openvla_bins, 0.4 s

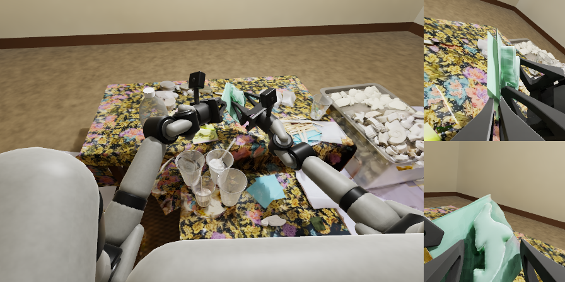R 92 -132 667, -66 -66 37, 76 -57 33, 56. L 35 -111 644, 63 -36 69, 75 4 -67, 4. Base. Camera 631, 1 -69 -72

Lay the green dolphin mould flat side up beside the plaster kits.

149 152 118 121 132 123 158 136 126 128 137 121 142 0 128 128 128
